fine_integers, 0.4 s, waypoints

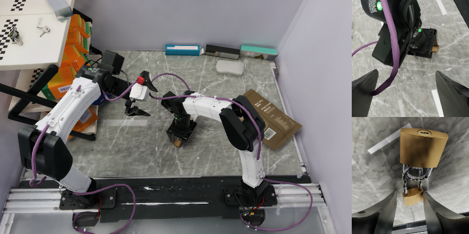R 236 -35 17, -2 -3 -100, -51 -86 4, 43. L 275 66 250, -11 -90 -43, -90 27 -33, 88. Camera -202 26 943, 51 -5 -86, -3 -100 4
23576,-3532,1702,29973,-8143,-158,4251,27481,6645,25047,11275,-19061,11055,8777

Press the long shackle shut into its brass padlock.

23803,-3546,2536,29939,-8110,-108,4516,27471,6648,25040,11271,-19065,11063,8806
